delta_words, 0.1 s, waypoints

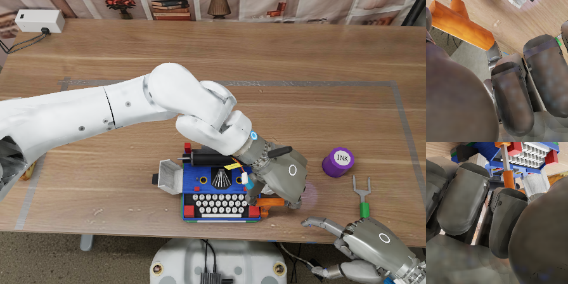R 205 659 79, -61 79 8, 16 23 -96, 78, tips -75 -120 231, -71 -213 232, -30 -138 134, -6 -138 134, 8 -149 123. L 116 643 178, -9 99 11, 100 9 0, 57, tips -72 133 223, -73 204 224, -35 150 122, -17 156 123, 5 158 114. Camera 778, -1 90 44, 100 1 0

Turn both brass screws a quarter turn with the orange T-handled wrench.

R right 0 tipaway 0 open 2t500499500i500501500m500500500 L down 6 open 18t499498500i499501500l500500500
